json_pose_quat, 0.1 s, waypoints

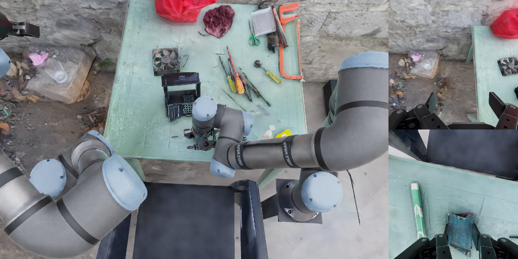R 237 -47 22, 5 1 -100, -19 98 0, 39. L 375 490 444, 51 1 -86, 2 -100 -1, 87. Camera -161 -26 1108, 37 1 -93, 5 -100 1
{"right": {"position": [0.237, -0.047, 0.022], "rotation": [0.027, -0.096, 0.995, 0.002], "gripper": 0.039}, "left": {"position": [0.375, 0.490, 0.444], "rotation": [0.005, -0.964, -0.007, -0.265], "gripper": 0.087}}

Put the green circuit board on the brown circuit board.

{"right": {"position": [0.235, -0.048, 0.018], "rotation": [0.023, -0.096, 0.995, 0.001], "gripper": 0.056}}
